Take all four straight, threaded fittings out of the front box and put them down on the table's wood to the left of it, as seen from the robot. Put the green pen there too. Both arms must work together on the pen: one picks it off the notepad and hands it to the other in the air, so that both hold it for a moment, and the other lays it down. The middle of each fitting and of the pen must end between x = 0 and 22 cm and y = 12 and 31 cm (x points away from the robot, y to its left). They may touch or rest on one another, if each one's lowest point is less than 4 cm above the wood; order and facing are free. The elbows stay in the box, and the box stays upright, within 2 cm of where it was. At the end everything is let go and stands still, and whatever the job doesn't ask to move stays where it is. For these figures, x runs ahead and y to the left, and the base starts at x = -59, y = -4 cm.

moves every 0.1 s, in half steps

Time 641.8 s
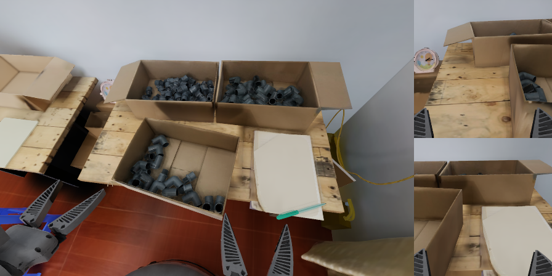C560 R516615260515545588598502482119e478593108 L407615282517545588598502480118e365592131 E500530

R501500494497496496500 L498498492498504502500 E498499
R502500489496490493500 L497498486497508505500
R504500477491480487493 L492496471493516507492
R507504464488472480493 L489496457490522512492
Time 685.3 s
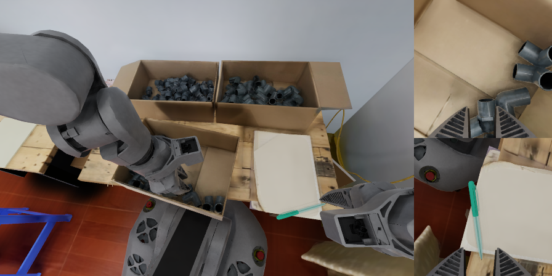C560 R559620265502598520491480598034e561545163 L473632286513599504526500403029e401498265 E500530

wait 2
L500504500
L500506500500496500500
L501510502500494500500
L504516498500492500500
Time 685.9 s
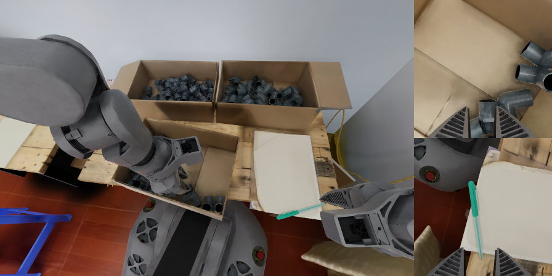C560 R559620265502598520491480598034e561545163 L473633286512599504528501404029e401499265 E500530

L504520498500490500500
L504520498499492498500
L502512499
L500512500500492500500
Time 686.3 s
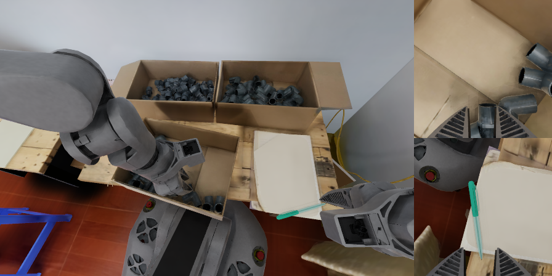C560 R559620265502598520491480598034e561545163 L473637286513599505533500406029e402501266 E500530

L501514502500488500500
L503514501500488500500
L499514509503486501500
L498514505500484500500
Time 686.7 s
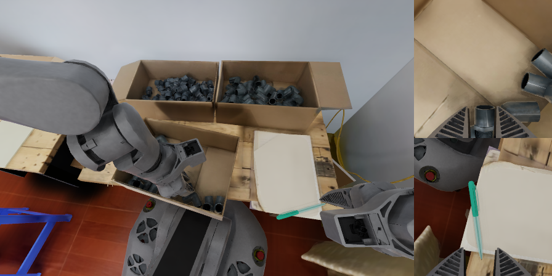C560 R559620265502598520491480598034e561545163 L474639287512599506542500409029e402503266 E500530

L497514508500486500500
L499510503500488500500
L501508502500490500500
L500504500500494500495
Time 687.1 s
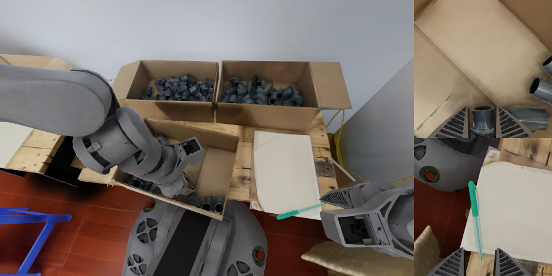C560 R559620265502598520491480598034e561545163 L474641287512599507548500412029e402505266 E500530

L500502500500498500495
L500500500500498500490
L499500498500500500490
L499500498500500500490
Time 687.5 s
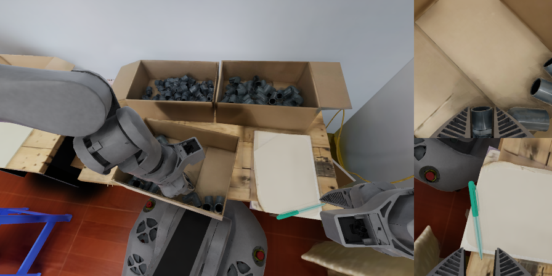C560 R559620265502598520491480598034e561545163 L474641288512599507549500413024e403505266 E500530

L500500500500500500495
L500500500500500500495
L499500498500500500495
L500500500500500500505
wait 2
L502492499
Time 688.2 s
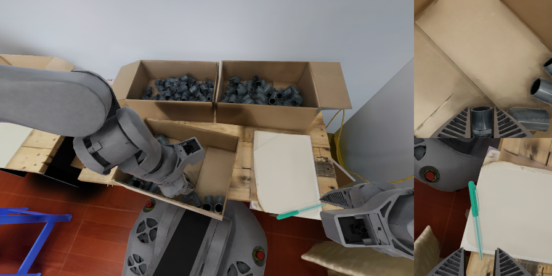C560 R559620265502598520491480598034e561545163 L474641287512599507549500413023e402504266 E500530

L504484500
L505460502
L509438505502500499500
L508408510507500495500
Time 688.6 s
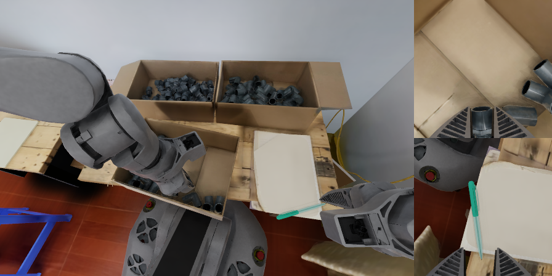C560 R559620265502598520491480598034e561545163 L475632287512599507549500413023e401499265 E500530

L502390510508500494500
L485382521510502494500
L471384529510504494500e427448487
L445406545508506494500e414468490
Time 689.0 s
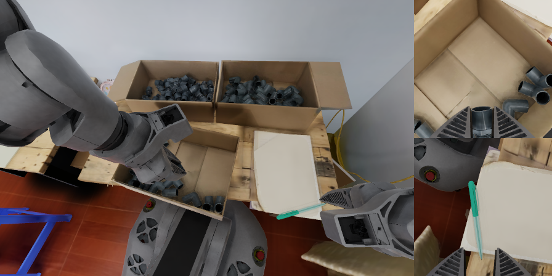C560 R559620265502598520491480598034e561545163 L473613290516598512548503412023e391489263 E500530

L421432555506506498500
L406458565504506498500
L401476569502508499500
L391492567501508502500
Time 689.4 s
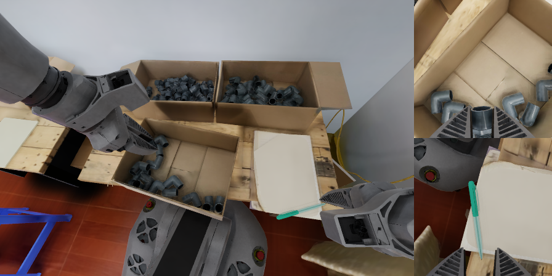C560 R559620265502598520491480598034e561545163 L453603305519597515541506409023e373488261 E500530

L390502563499506503500
L393512560496506502500e442508485
L395518559496508502500e454500482
L419528560500508500500
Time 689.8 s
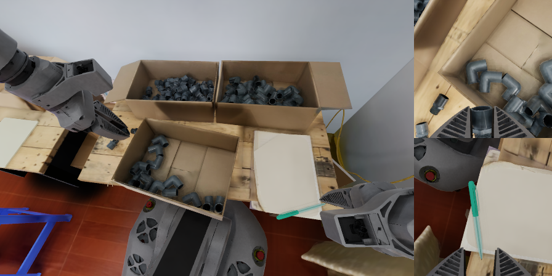C560 R559620265502598520491480598034e561545163 L430607318517598512535506407023e362492260 E500530

L433548552498506501500
L454582534494504502500
L472604522493502503500
L486612508493502505500
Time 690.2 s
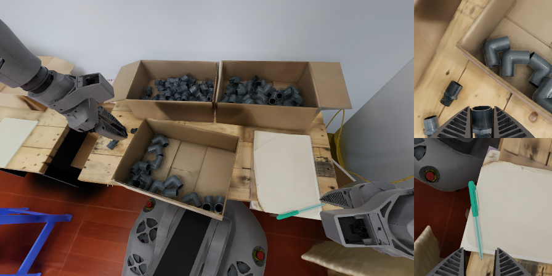C560 R559620265502598520491480598034e561545163 L422624324515598508533503406023e364498263 E500530

L494612502493500505500
L497590499495500504500
L497570499
L498540501
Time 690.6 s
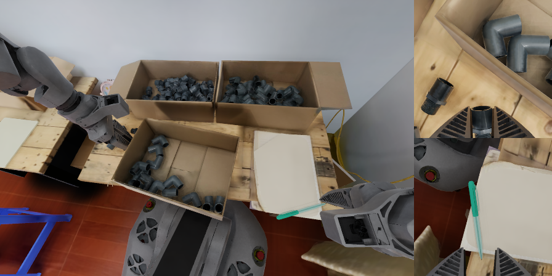C560 R559620265502598520491480598034e561545163 L421640324513599505533500406023e370506266 E500530

L499520503
L502506504
L502502504
L502500504
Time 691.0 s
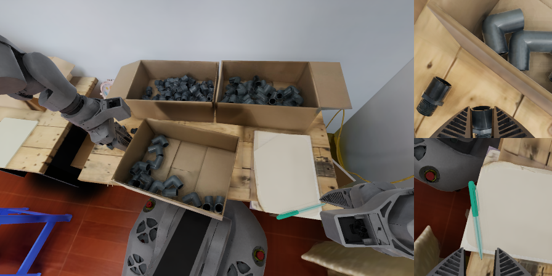C560 R559620265502598520491480598034e561545163 L421642324513599505533501405023e371508267 E500530

L502498504
L502498504
L502498504
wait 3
R501506502498498501500 L501500502498500501514
R502514504496496500500 L500500500498500501513
R500528511489490500500 L498488496500500500508
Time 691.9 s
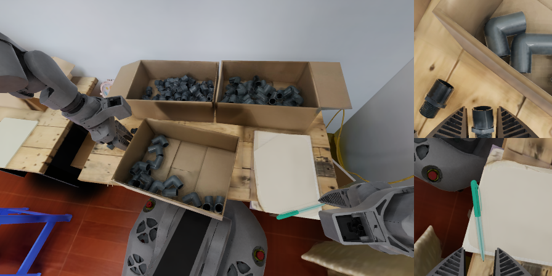C560 R560622265502598518490482598034e561545164 L421642325513599505533501405034e371508267 E500530

R501536517483484501500 L494476496
R500532526483482501500 L491450499
R500524532487484499500 L488434498
R497520523489488500500 L489440500
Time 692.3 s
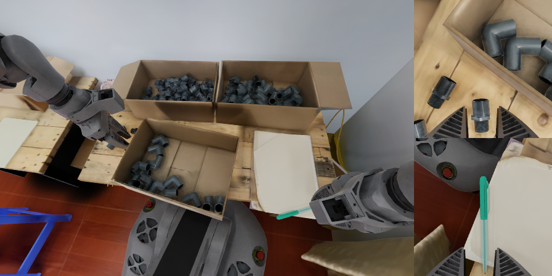C560 R560632267500600504478496598034e557542179 L420632324513599505532501405034e368503265 E500530

R496512517494490500500 L492456501
R498504510 L494478500
R497502503e499488507 L496492500
Re501488502 L495498498
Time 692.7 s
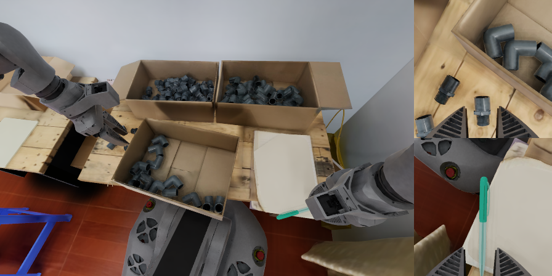C560 R560633268500600501475499597034e555541183 L420629324513599506532501405034e367500264 E500530

R501492508 L497498497
R499496503 L497498497
L497498497
hold
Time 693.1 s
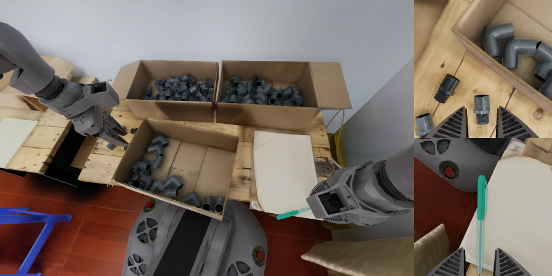C560 R560633269500600502475499597034e555541183 L420628324513599505532501405034e367500264 E500530

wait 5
R500504500
R500506500
R499510498
R501516497e500482506
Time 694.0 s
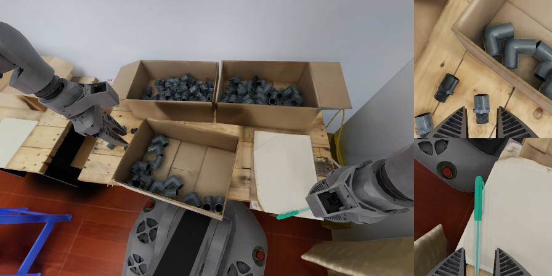C560 R560635269500600502475498597034e555540184 L419628324513599505533501405034e367500264 E500530

R502516495e502474506
R505494513
R500500500500500500500
R500500500500500500500
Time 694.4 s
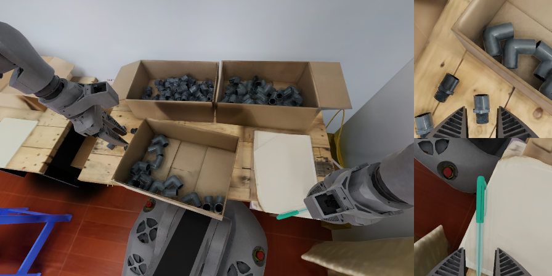C560 R560635269500600502475498597034e556538184 L419628324513599505533501405034e367500264 E500530

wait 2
R503500501500500500495
R503498501500500500495
R500498500500500500490
R500500500500500500490e503488501
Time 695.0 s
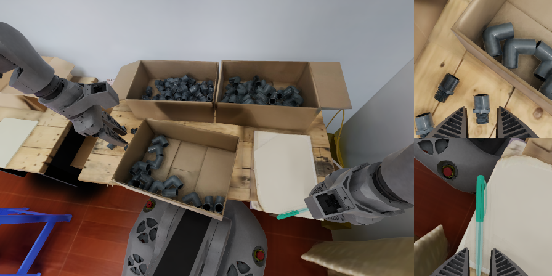C560 R560636269500600502475498597022e556537184 L419628324513599505533501405034e367500264 E500530

R500500500500500500490e503488501
R502492506502500499490
R499500498500500500492
R500502496500500500495
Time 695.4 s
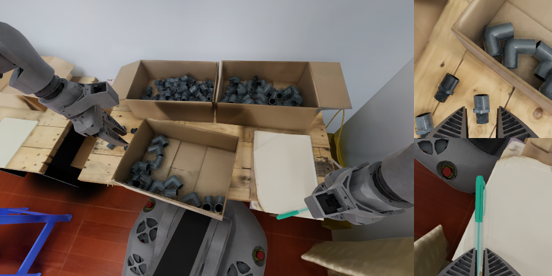C560 R560635270500600502475498597007e556536184 L419628324513599505533501405034e367500264 E500530

R501502497500500500495
hold
hold
hold
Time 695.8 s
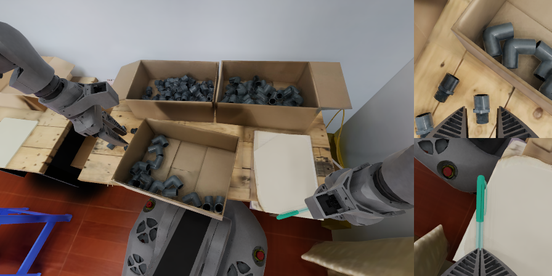C560 R560635269500600502475498597000e556536184 L419628324513599505533501405034e367500264 E500530

hold
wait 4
R500500500500500500528
R500500500500500500528
R500500500500500500517
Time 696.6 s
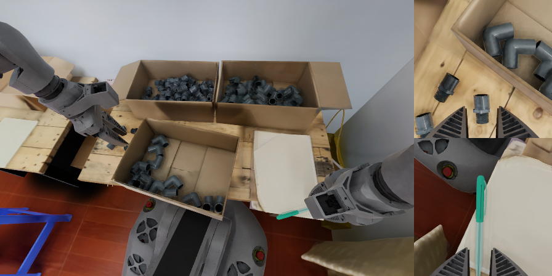C560 R560635269500600502475498597026e556536184 L419628324513599505533501405034e367500264 E500530

hold
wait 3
R500502500
R500504500
R499510498
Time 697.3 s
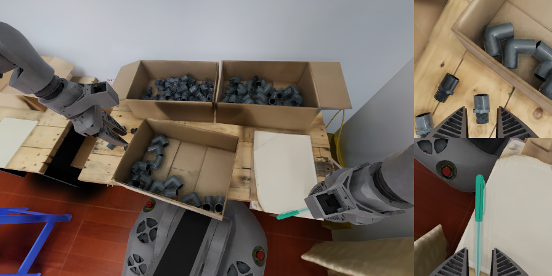C560 R560635270500600503475497597027e556536184 L419628324513599505533501405034e367500264 E500530

R499514498e499486507
R501514497497500499500e498482510
R501496513
R499504507
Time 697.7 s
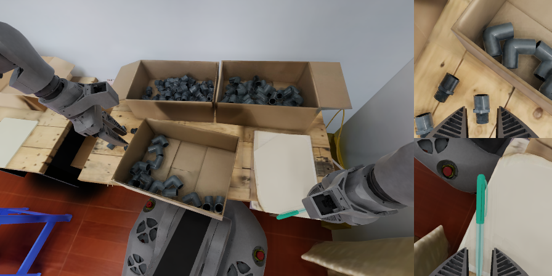C560 R560638269500600502475498597027e556534186 L419628324513599505533501405034e367500264 E500530

R500512500
R501516497
R501518497e498488510
R501514497e498484510
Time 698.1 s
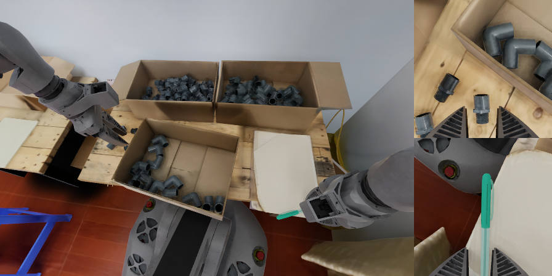C560 R560642268500600501475499597027e555534186 L419628324513599505533501405034e367500264 E500530

R501496513501500497500
R500506504
R500512500
R502514499
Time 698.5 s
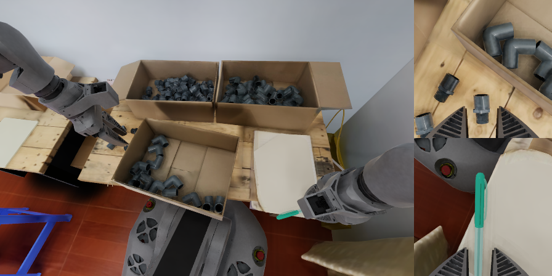C560 R560642270500600501475499597027e555533187 L419628324513599505533501405034e367500264 E500530

R504512498
R503512497e498492505
R500500500
R500500500
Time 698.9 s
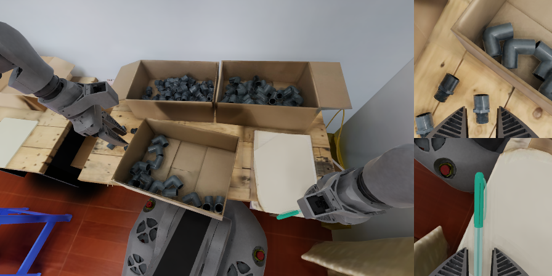C560 R560643270500600501475499597028e554532188 L419628324513599505533501405034e367500264 E500530

R499502498
hold
R501500497500500500495
R501500497500500500495
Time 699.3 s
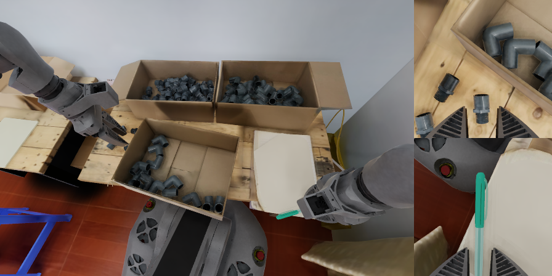C560 R559643269500600501475499597024e554532188 L419628324513599505533501405034e367500264 E500530

R502500499500500500490
R503500501500500500490
R502500499500500500491
R500500500500500500494
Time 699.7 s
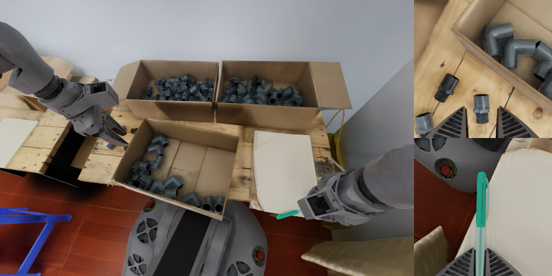C560 R560642269500600501475499597009e555532188 L419628324513599505533501405034e367500264 E500530

R500500500500500500495
R501500502500500500495
R501500502500500500495
R500502500500500500495
R500502500500500500505
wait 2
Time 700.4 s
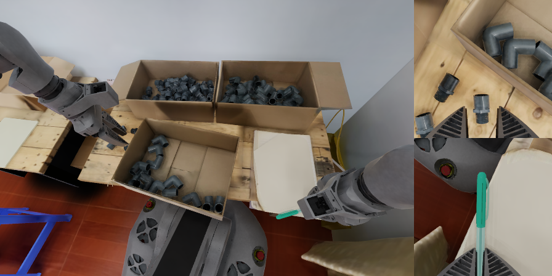C560 R559642269500600501475499597007e555532187 L419628324513599505533501405034e367500264 E500530

hold
hold
R501494502 L500494500
R502486504 L502488499
R496460512503500501500 L505474496
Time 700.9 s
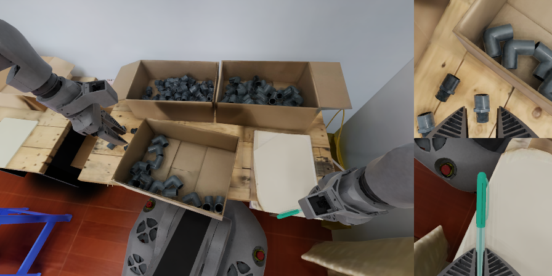C560 R560641270500600502475499597007e555531187 L419626324513599505533501405034e367499263 E500530

R489442520508502503500 L506462493
R482422536515502505500 L508450492
R477410544519502505500 L510446492
R470404552524502505500e516450470 L513446490
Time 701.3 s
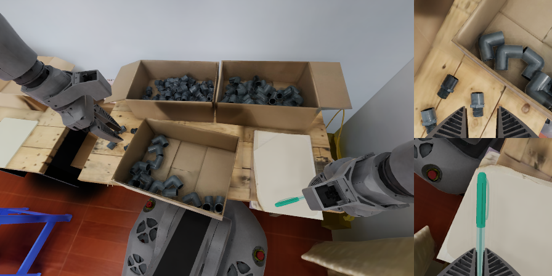C560 R555626276497599512476488596007e558524183 L421617322513599505533501405034e365494262 E500530

R464404554526502506500e515454468 L514446488501502497500
R453410554528502506500 L519448483501502493500
R439420551529504507500 L520450481501502493500
R420438547531502507500 L521456478503504492500e474474480
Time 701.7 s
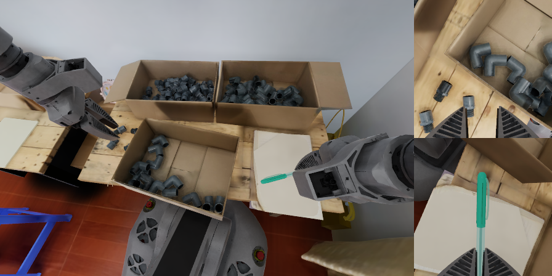C560 R546611286494595529478470593007e560518176 L424608318516599505532500405034e362490259 E500530

R406456544531502507500 L525458477504504488500
R394476536529502507500 L531460476506506484500
R389490531528502506500 L533468471506506482500
R384502524526502506500e502532499 L535478464506506482500
